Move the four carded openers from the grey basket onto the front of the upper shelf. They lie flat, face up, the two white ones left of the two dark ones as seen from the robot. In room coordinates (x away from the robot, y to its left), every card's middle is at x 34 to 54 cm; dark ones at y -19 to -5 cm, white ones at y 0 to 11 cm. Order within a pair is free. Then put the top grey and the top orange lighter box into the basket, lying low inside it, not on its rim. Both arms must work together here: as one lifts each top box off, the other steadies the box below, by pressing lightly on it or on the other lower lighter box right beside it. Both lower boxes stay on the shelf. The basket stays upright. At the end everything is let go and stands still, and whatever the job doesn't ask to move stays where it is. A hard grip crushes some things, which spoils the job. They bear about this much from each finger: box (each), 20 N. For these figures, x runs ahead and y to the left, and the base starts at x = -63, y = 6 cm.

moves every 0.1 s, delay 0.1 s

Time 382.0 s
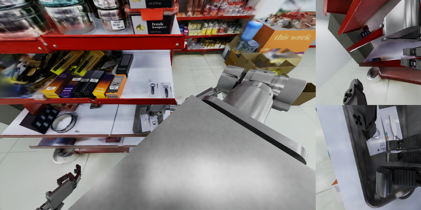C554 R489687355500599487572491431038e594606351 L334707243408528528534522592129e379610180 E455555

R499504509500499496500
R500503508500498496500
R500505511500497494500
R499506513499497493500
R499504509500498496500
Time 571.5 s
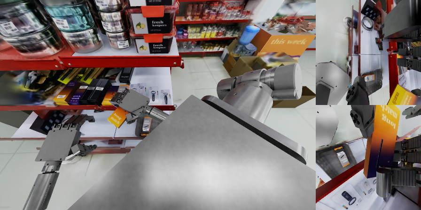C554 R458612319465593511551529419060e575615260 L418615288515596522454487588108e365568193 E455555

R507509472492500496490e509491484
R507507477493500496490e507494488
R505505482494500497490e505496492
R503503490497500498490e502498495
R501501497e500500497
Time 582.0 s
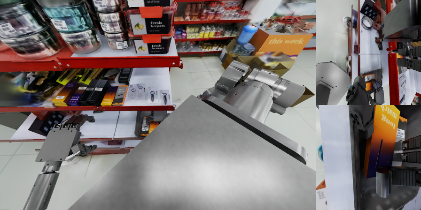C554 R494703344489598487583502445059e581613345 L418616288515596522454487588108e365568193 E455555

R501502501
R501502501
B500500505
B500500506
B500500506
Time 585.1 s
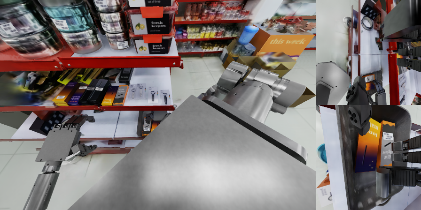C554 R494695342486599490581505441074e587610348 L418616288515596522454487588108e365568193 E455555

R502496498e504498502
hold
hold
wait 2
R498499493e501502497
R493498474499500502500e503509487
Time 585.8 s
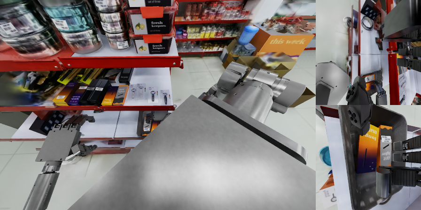C554 R494693340486598488580504440074e589609348 L418616288515596522454487588108e365568193 E455555

R487494452497501503500e506518473
R482488437496503504500e510523461
R480480433496506505500e513524449
R481472438496508505500e516522440
R484466451497511504500e518516434
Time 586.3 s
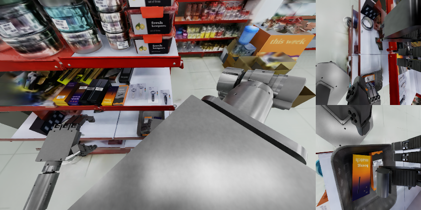C554 R486686312479597486575507435074e594618329 L418616288515596522454487588108e365568193 E455555

R491464468499514502500e519509431
R498467483499515500500e518501433
R504473498501515498500e515495439
R509480506502513496500e512492448
R511487508501510496500e508491462
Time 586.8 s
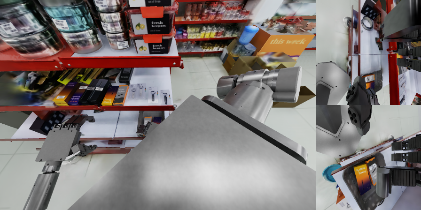C554 R484669302476597494556509418074e603621297 L418616288515596522454487588108e365568193 E455555

R508493506501507498500e504494477
R503497502e501498491
hold
hold
hold
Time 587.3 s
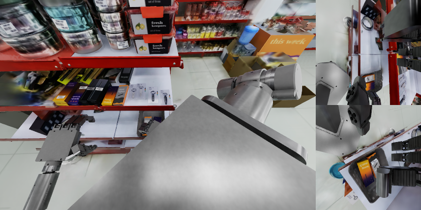C554 R487667304478598497550508414074e605619287 L418616288515596522454487588108e365568193 E455555

hold
hold
hold
hold
hold
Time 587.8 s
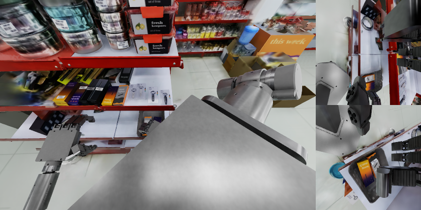C554 R487667304478598497550508414074e605619287 L418616288515596522454487588108e365568193 E455555

hold
hold
hold
hold
hold
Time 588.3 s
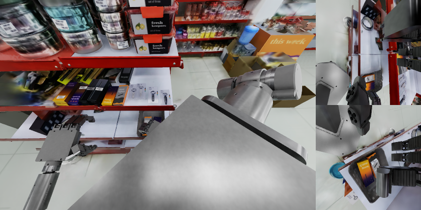C554 R487667304478598497550508414074e605619287 L418616288515596522454487588108e365568193 E455555

done
